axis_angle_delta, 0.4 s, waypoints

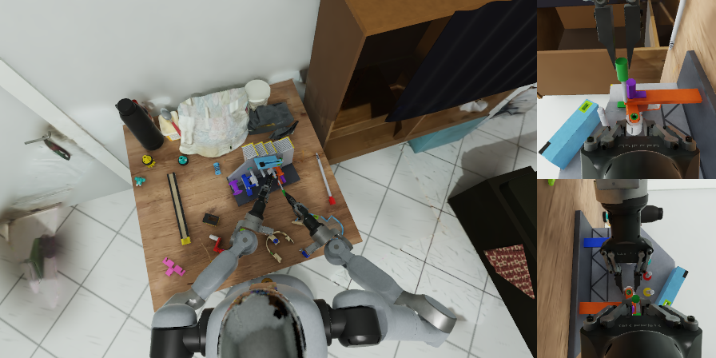R 436 -109 131, 82 57 -2, 2 1 100, 12. L 527 -58 118, 90 -43 1, 1 1 -100, 25. Camera 78 -21 1264, 36 -2 -93, -8 -100 -1

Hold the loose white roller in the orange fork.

right position: 0.8 1.0 -0.8; rotation: 0.12 -0.99 0.01 0.5; gripper: 0.0
left position: 0.0 0.0 0.0; rotation: 0.38 -0.10 -0.92 0.1; gripper: 0.0
